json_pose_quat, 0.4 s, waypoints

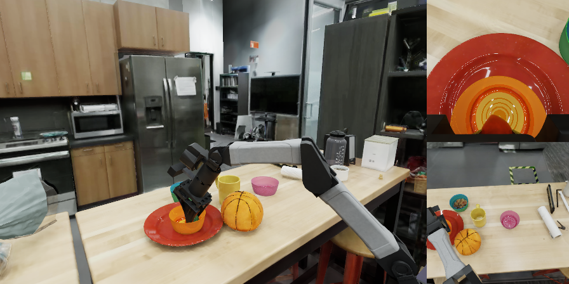R 470 298 41, 47 30 -83, 44 -90 -7, 38. Camera -127 638 458, 79 -57 -23, -59 -81 -2
{"arm": {"position": [0.470, 0.298, 0.041], "rotation": [0.097, -0.934, -0.207, -0.276], "gripper": 0.038}}

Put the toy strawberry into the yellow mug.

{"arm": {"position": [0.481, 0.289, 0.107], "rotation": [0.100, -0.923, -0.187, -0.321], "gripper": 0.000}}
